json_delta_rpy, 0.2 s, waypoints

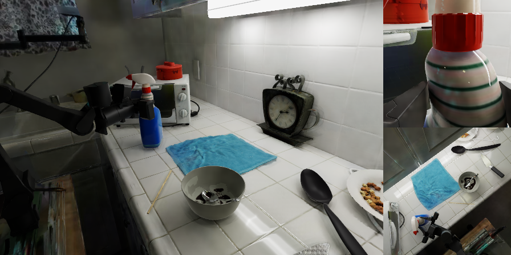R 431 81 172, 90 44 2, 44 -90 1, 43. Camera 180 -682 388, 45 80 -38, 86 -51 -5

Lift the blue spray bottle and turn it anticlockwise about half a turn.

{"arm": {"position": {"x": 0.2, "y": 0.7, "z": -0.1}, "rotation": {"roll": -0.2, "pitch": 0.5, "yaw": 0.2}, "grip": 0.84}}
